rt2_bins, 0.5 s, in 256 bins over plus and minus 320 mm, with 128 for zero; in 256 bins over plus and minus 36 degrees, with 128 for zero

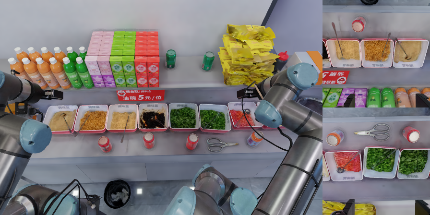R 390 -416 511, 45 1 -89, 2 100 2, 88. L 377 410 546, 50 0 -87, -1 100 -1, 88. Camera -115 -7 1170, 57 -3 -82, -3 -100 2

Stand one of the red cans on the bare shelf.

0 150 142 76 127 143 91 0 128 128 128 128 128 128 0
